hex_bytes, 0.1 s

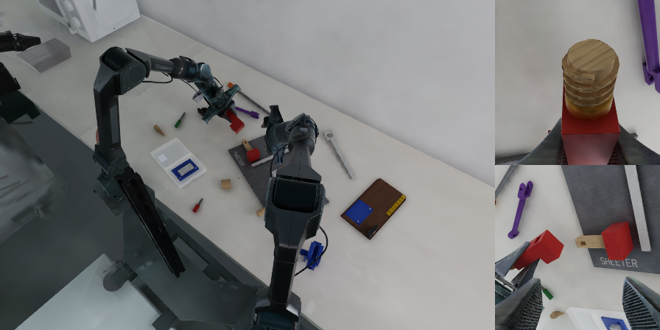R 58 752 645, -32 77 55, 8 61 -79, 59. L -60 840 817, 42 91 5, 69 -35 64, 24. Camera 907, 0 81 58, 100 0 0

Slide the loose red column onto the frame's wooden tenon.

7F57B587881D7D187B6647D88057F37BD8478E8FFF
